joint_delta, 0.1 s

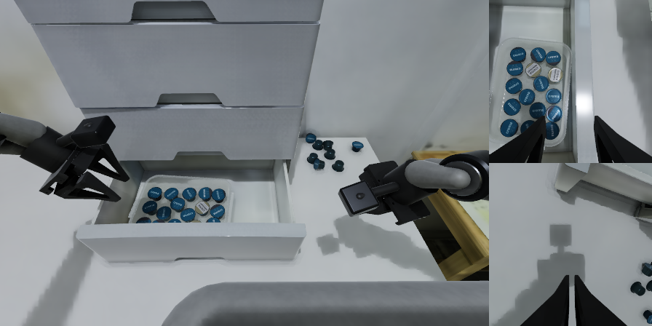R joints -95 83 -110 -133 4 15 -39, 321 -167 202, 19 25 -95, 92 29 26, 4. L joints -86 93 -96 -103 36 -18 -67, 334 285 258, 0 -61 -79, -100 0 0, 42. Torso joints 587. Base. Camera 64 61 596, 70 0 -72, 0 -100 0

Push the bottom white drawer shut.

R500500500500500500500499 L500500500500500500500499 B490500500
